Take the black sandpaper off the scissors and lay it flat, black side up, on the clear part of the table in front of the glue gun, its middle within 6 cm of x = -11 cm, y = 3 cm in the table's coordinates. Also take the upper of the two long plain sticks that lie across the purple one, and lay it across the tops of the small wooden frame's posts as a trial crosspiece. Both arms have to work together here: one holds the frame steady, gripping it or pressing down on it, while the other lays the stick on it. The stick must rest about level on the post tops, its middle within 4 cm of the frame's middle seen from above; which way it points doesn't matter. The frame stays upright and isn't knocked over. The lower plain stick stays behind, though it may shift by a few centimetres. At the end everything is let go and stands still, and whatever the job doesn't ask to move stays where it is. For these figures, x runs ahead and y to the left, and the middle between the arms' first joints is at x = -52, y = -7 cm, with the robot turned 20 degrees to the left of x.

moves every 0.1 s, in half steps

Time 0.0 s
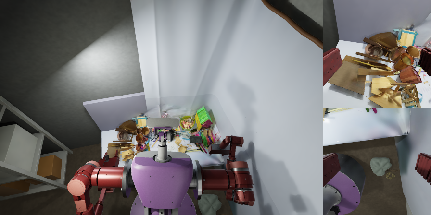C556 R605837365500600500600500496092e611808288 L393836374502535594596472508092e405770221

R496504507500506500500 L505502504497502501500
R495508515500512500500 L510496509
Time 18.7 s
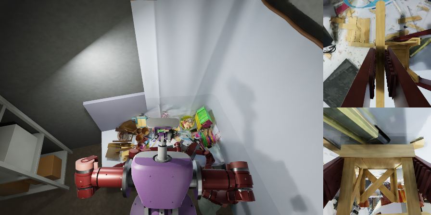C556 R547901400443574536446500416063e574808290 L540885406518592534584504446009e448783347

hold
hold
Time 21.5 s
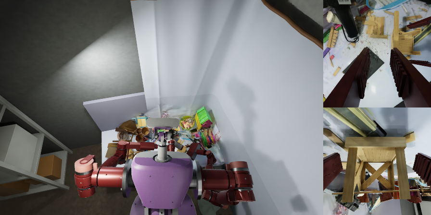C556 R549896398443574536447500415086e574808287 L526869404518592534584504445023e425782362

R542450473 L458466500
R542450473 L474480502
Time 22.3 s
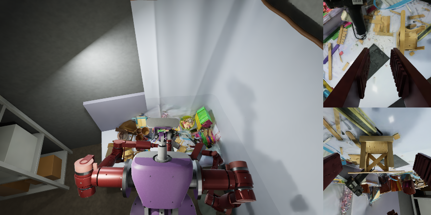C556 R557886393443574536447500415086e577808280 L522865404518592534584504446023e419782364

hold
hold
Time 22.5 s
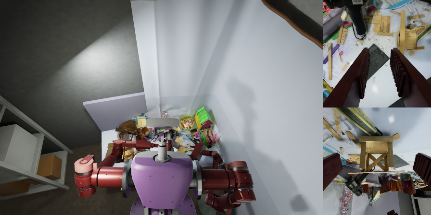C556 R557886393443574536447500415086e577808280 L522865404518592534584504446023e419782364

hold
hold
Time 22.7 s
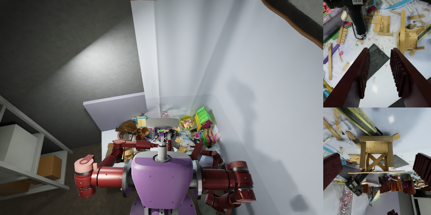C556 R557886393443574536447500416086e577808280 L522865404518592534584504446023e419782364

hold
hold
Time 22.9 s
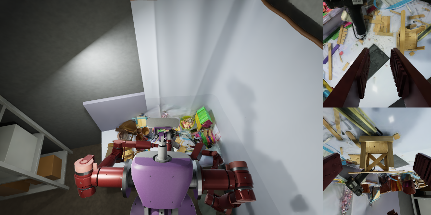C556 R557886393443574536447500416086e577808280 L522865404518592534584504446023e419782364

hold
hold
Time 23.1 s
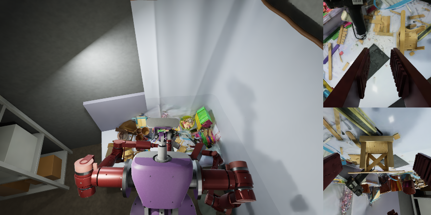C556 R557886393443574536447500416086e577808280 L522865404518592534584504446023e419782364

hold
hold
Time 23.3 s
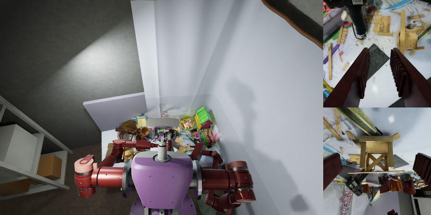C556 R557886393443574536447500416086e577808280 L522865404518592534584504446023e419782364

done
